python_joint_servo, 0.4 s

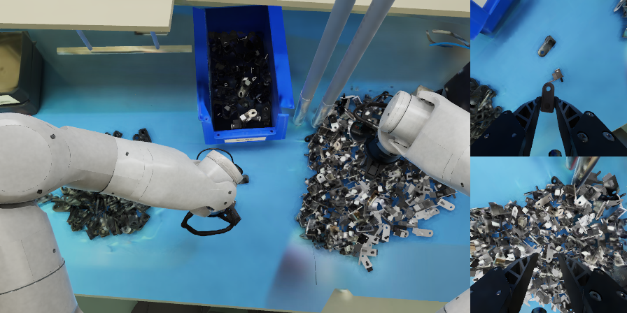R joints -141 54 104 -92 72 29 37, 420 -312 105, 0 0 -100, 91 -42 0, 37. L joints 154 73 -133 -116 -156 29 39, 293 52 78, 1 0 -100, -62 -78 -1, 20. Camera 149 -11 974, 29 2 -96, 7 -100 0
right.servo_j([-2.462, 0.934, 1.816, -1.605, 1.265, 0.500, 0.640])
right.gripper.move(0.037)
left.servo_j([2.686, 1.280, -2.330, -2.023, -2.728, 0.513, 0.677])
left.gripper.move(0.020)

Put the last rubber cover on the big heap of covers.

left.servo_j([2.651, 1.191, -2.332, -2.164, -2.260, 0.735, 0.462])
left.gripper.move(0.009)
